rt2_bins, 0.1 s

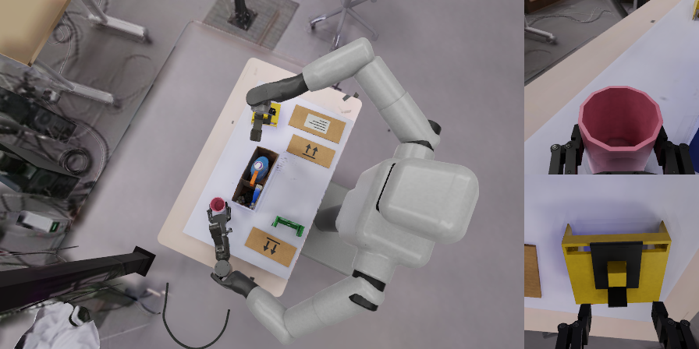R 503 -254 123, 6 -25 -97, 97 24 0, 55. L 517 185 52, 53 -81 -26, -84 -55 0, 59. Camera 313 192 1240, 8 -17 -98, -91 -42 0

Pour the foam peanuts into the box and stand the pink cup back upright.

0 128 128 128 128 128 128 61 128 128 127 128 128 128 186
